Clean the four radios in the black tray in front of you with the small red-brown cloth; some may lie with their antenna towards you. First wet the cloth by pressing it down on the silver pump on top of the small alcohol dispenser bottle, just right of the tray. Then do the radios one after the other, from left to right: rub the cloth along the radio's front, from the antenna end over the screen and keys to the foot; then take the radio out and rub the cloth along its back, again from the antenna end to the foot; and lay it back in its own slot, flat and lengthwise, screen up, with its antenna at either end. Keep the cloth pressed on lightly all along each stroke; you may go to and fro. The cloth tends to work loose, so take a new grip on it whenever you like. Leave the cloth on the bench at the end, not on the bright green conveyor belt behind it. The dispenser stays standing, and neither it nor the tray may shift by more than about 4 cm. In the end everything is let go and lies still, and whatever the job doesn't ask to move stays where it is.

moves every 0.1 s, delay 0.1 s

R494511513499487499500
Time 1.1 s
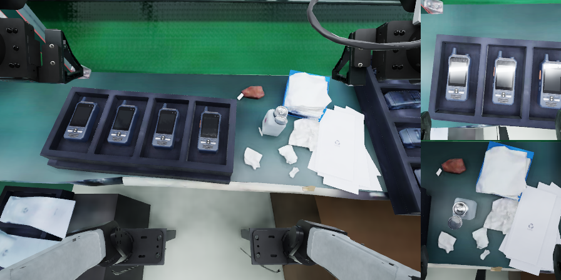C566 R565562307502589546600498501098 L436562308498588547600503500099

R488522526497474497500
R483531536495463496491
R478535539494456497491
R476533539496453497491
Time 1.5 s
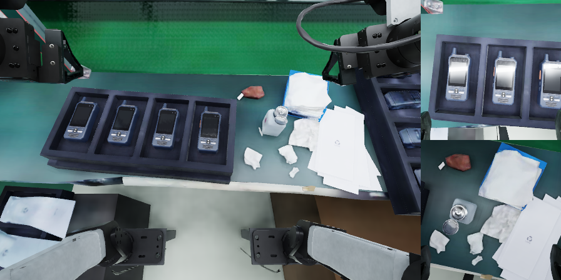C566 R563571316493592539596496527090 L436562308498588547600503500099

R475529540498452497495
R474524542501451498493
R475520543502451498495
R475521542502451498493
